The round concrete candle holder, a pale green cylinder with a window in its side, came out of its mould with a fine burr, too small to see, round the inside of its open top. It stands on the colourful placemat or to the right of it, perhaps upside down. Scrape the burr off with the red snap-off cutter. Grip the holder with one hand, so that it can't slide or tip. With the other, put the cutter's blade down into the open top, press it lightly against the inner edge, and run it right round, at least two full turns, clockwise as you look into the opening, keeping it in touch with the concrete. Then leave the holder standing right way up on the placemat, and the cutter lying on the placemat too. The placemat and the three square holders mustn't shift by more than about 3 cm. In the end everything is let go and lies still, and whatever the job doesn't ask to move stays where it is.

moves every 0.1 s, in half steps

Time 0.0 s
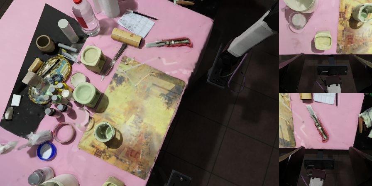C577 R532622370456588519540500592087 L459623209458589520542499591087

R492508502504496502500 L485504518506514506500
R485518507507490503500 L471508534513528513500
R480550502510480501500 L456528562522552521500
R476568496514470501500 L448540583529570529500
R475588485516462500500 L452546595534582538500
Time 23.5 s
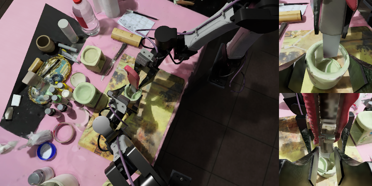C577 R490664295437508422422499563030 L491680298553502585585499447076

R493538504500502488490
R493530504501502490490
R493526504499502491490
R493526504499502491490
R493526504499502491490
R493526504499502491490
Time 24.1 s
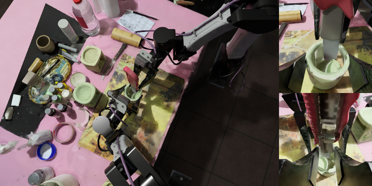C577 R490667295438510422422501563030 L491680298553502585585499447076

R495520503500500493490
R494508501
R496500500
R496498500
hold
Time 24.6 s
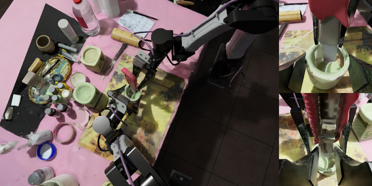C577 R489668295438511422422503563030 L491680298553502585585499447076

hold
hold
hold
hold
R519496528500508500490
R539494556500516500490
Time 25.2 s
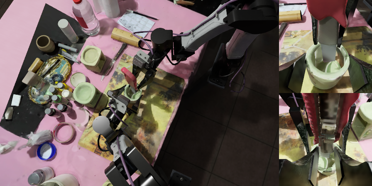C577 R489669297437512424423504564030 L491680298553502585585499447076

R549494534500510500490
R549486496499500503490
R523486458500488504490
R512490443500484504490
R494490436500482504490
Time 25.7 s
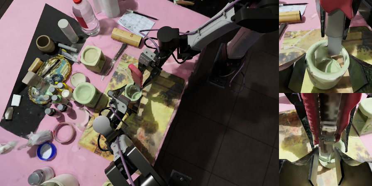C577 R494668296437512423423502564030 L491680298554502584584499446076

R475492436498482504490
R459498455497488502490
R455500469498492501490
R458496493497498502490
R461492505498502504490
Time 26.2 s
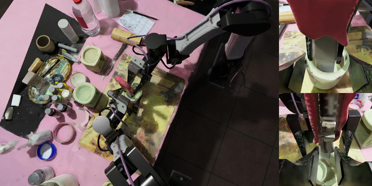C577 R485669290441511420419501559030 L491680297554502584584499446076

R475494524497506502490
R480492545499512503490
R496492559498518501490
R510492566500520500490
R531492566501522502490
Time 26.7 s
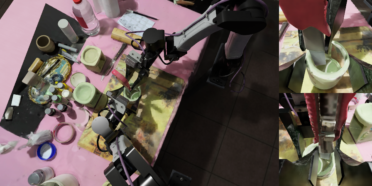C577 R484670297439512422422505562030 L490680297553502585585499447076

R548486555501520502490
R552480536503516505490
R552480520504512507490
R544486499503506505490
R538490482503500505490
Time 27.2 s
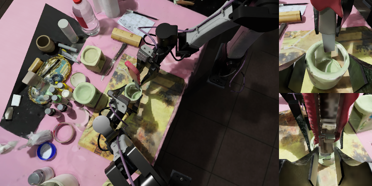C577 R493669301435512425425505566030 L491680298554502584584499446076

R524490459500492504490
R515490444500486504490
R497490434500482504490
R480492433498482504490
R459496452498488504490
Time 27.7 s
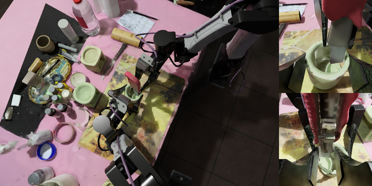C577 R491668292440512421420501560030 L491680298554502584584499446076

R454500467497492502490
R457496491498498504490
R458490504498502504490
R472488524498506504490
R477490542498512504490
